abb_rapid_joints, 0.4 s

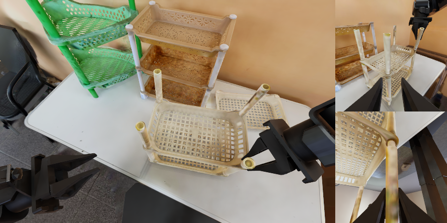R joints -58 65 80 -138 116 -36 -56, 282 -145 265, -14 48 -87, -95 -32 -2, 18. L joints -41 -36 20 124 36 -58 2, 279 184 265, 43 -90 -4, -90 -43 0, 29. Torso joints 40. Base. Camera 219 26 586, 50 0 -87, 0 -100 0
T_ROB_R: MoveAbsJ [-58.5,64.5,79.5,-137.6,115.6,-36.3,-56.3], vmax, fine, tool0;
T_ROB_R: g_MoveTo 18.4;
T_ROB_L: MoveAbsJ [-40.5,-36.4,20.0,123.8,36.5,-58.4,2.0], vmax, fine, tool0;
T_ROB_L: g_MoveTo 28.6;
Set_torso [40.0];
Set_base [0.0,0.0,0.0];

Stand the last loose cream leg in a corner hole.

T_ROB_R: MoveAbsJ [-55.8,68.3,78.1,-133.9,119.4,-44.4,-42.5], vmax, fine, tool0;
T_ROB_R: g_MoveTo 0.0;
T_ROB_L: g_MoveTo 29.0;
